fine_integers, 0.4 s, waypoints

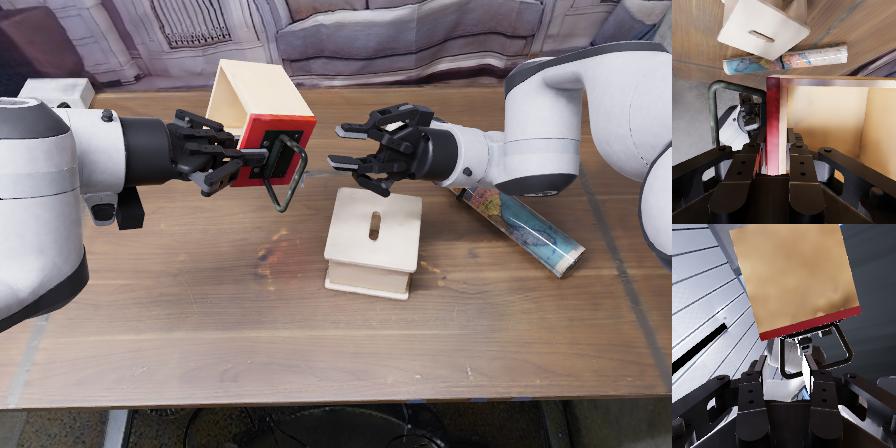R 530 -21 324, -21 91 36, -40 26 -88, 33. L 516 103 338, 37 -83 -42, 91 41 0, 15. Camera 88 8 792, 57 -2 -82, -3 -100 0
53034,-2058,32407,-12102,689,4886,3303,51579,10257,33769,11311,17438,-7216,1488

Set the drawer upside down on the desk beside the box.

52629,-2092,33213,-12036,451,5186,3330,51931,10308,34048,11168,17551,-7077,0
